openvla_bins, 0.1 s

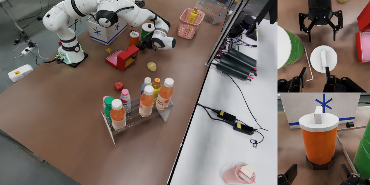R 8 -417 1333, -70 -17 69, 63 -60 49, 87. L -36 -557 1251, 11 69 72, -66 59 -46, 40. Camera 877, 5 -59 -81

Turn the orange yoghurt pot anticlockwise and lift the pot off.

128 128 128 128 128 128 255 128 128 128 129 128 127 117
